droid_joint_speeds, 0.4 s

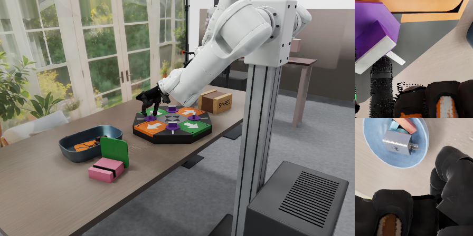R joints 37 -86 -95 -105 60 9 -26, 495 -262 177, -13 12 -98, -97 20 15, 0, tips 8 -150 185, 8 -140 173, 0 -131 118, 8 -123 102, 20 -127 101. L joints 46 -87 -23 -63 97 56 -74, 529 47 65, -4 -3 -100, 76 64 -5, 27, tips -30 142 190, -14 167 184, -19 132 96, -3 134 89, 8 132 78. Camera -325 938 550, 56 -73 -38, -79 -61 0

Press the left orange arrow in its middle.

[-0.18, -0.01, 0.15, 0.20, -0.20, -0.05, 0.00, 1.00, 0.000, 0.000, 0.000, 0.000, 0.000, 0.000, 0.000, 0.000, 0.000, 0.000, 0.000, 0.000, 0.000, 0.000, 0.000, 0.04, 0.02, -0.17, -0.20, 0.31, -0.17, -0.23, 0.67, 0.000, 0.000, 0.000, 0.000, 0.000, 0.000, 0.000, 0.000, 0.000, 0.000, 0.000, 0.000, 0.000, 0.000, 0.000]
